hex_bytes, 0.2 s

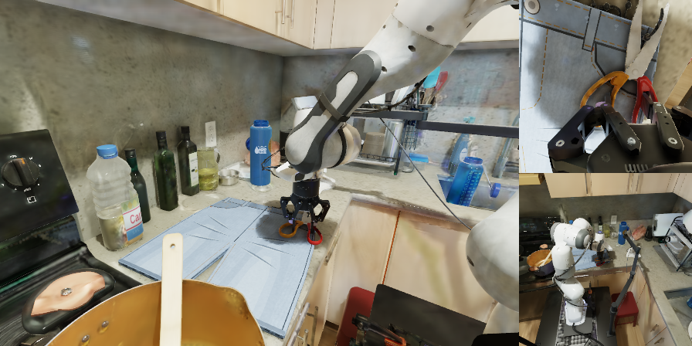R 132 405 638, 0 100 0, 98 0 -17, 47. Camera 432, 0 34 94, 100 -1 0

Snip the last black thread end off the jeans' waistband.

80180080E8008008002EB
